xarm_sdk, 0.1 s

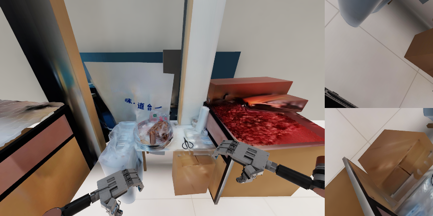R 485 -376 272, 13 -17 -98, -98 -15 -10, 110, tips -101 -42 147, -143 -173 141, -115 -192 138, -85 -207 137. L 399 198 142, 3 7 -100, 93 -38 0, 100, tips -104 47 144, -133 168 143, -101 180 142, -72 195 139. Base. Camera 116 -1 822, 90 1 -44, 0 -100 -1
right.set_servo_cartesian([484.8, -376.3, 272.3, -174.1, -10.9, -82.6])
right.set_gripper_position(660)
right.move_thumb(-101.4, -42.4, 147.2)
right.move_index(-143.3, -173.4, 141.1)
right.move_middle(-115.5, -191.8, 138.3)
right.move_ring(-85.3, -206.5, 136.8)
left.set_servo_cartesian([398.8, 197.9, 142.0, -179.8, -4.5, 67.8])
left.set_gripper_position(587)
left.move_thumb(-103.8, 47.5, 144.0)
left.move_index(-132.7, 168.0, 142.7)
left.move_middle(-101.4, 179.9, 141.9)
left.move_ring(-72.1, 194.5, 139.4)
base.move(0.0, 0.0, 0.0)

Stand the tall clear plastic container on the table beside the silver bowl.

right.set_servo_cartesian([488.6, -376.5, 276.1, -174.0, -11.1, -82.6])
right.set_gripper_position(664)
right.move_thumb(-101.5, -41.8, 147.4)
right.move_index(-142.8, -172.7, 141.3)
right.move_middle(-115.5, -191.9, 138.3)
right.move_ring(-85.4, -206.6, 136.8)
left.set_servo_cartesian([399.5, 198.9, 149.4, -179.9, -4.7, 67.8])
left.set_gripper_position(586)
left.move_index(-132.8, 168.0, 142.7)
left.move_ring(-72.1, 194.6, 139.4)
